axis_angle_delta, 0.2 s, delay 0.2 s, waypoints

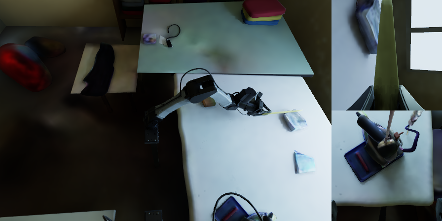R 274 -306 319, 49 2 -87, 2 -100 -1, 98. L 656 275 95, 93 -27 -24, 21 -14 97, 25. Camera 55 -208 967, 3 52 -85, 100 -6 0

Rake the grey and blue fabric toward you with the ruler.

right position: 0.0 0.0 0.0
left position: 5.5 0.6 4.9; rotation: -0.83 -0.55 0.04 10.9; gripper: 0.0
